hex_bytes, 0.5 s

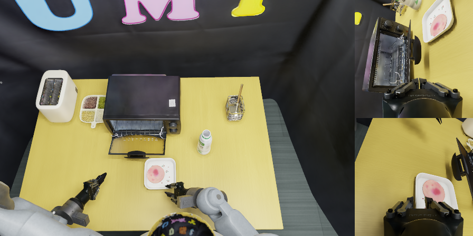R -67 1254 266, -58 75 32, -2 -40 92, 25. L -329 1204 321, 42 46 78, 0 86 -51, 3. Camera 1319, -1 90 44, 100 1 0

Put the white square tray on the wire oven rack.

7BB7A29A27FC7FB7F7C68800800800800800800F6B
